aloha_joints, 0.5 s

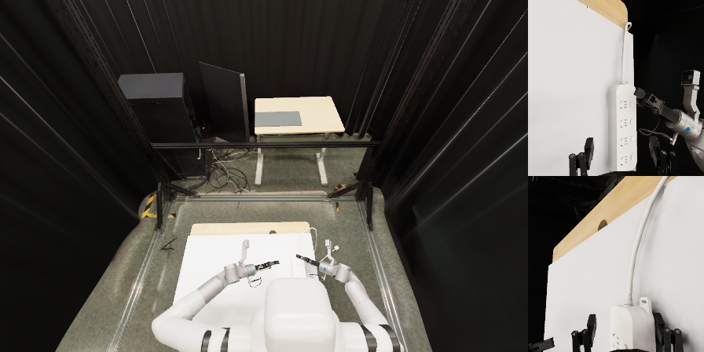R joints 1 27 -22 -78 77 36 11, 429 -126 62, 52 69 -50, 0 -59 -81, 70. L joints -22 53 58 -102 -117 23 8, 371 45 136, 34 -77 -54, 1 -57 82, 69. Camera -49 76 1352, 66 0 -75, -2 -100 -2
[-0.379, 0.924, 1.015, -1.783, -2.048, 0.396, 0.138, 0.99, 0.024, 0.479, -0.377, -1.361, 1.345, 0.635, 0.189, 1.00]

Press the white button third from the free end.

[-0.378, 0.925, 1.014, -1.783, -2.049, 0.395, 0.139, 1.00, 0.029, 0.517, -0.363, -1.340, 1.349, 0.648, 0.234, 1.00]
